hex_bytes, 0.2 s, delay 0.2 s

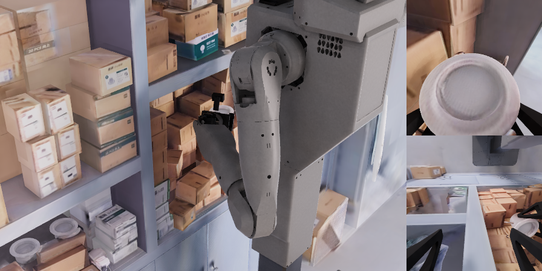R 289 783 1890, -3 100 -3, -69 -4 -73, 90. L 70 959 1834, 29 36 89, 95 -1 -30, 76. Camera 1284, 0 49 87, 100 0 0

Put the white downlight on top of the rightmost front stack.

80080080080080080001E84F8338F67377F28419B9
